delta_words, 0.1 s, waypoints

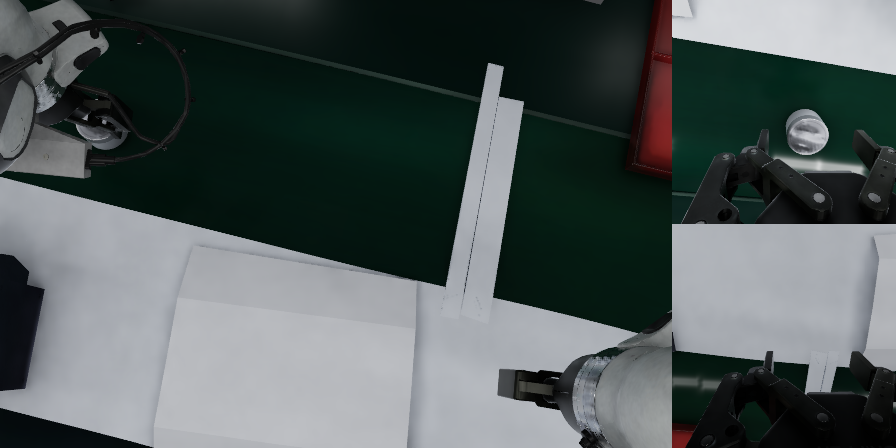R 234 717 -29, 0 100 1, -99 0 13, 82. L -326 800 295, -2 100 2, -99 -3 10, 88. Camera 898, 0 98 21, 100 0 0

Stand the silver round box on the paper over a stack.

R right 12 up 11 tipnear 1 ccw 1 open 6 L left 4 down 26 away 26 tipnear 2 cw 1 tipright 1 open 1
